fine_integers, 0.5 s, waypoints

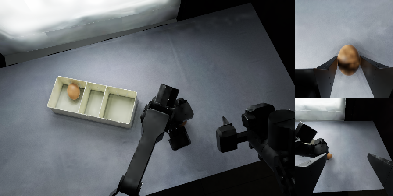R 353 -256 274, 74 -1 -67, -1 -100 1, 86. L 438 -137 27, 9 -46 -88, -99 -11 -4, 41. Camera 225 29 974, 32 -9 -94, -26 -97 0
35265,-25553,27438,28626,-140,12676,8600,43848,-13723,2659,20707,-18714,5552,4107

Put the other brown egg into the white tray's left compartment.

35259,-25553,27463,28617,-133,12691,8600,43695,-13658,11336,20267,-18604,7220,3588
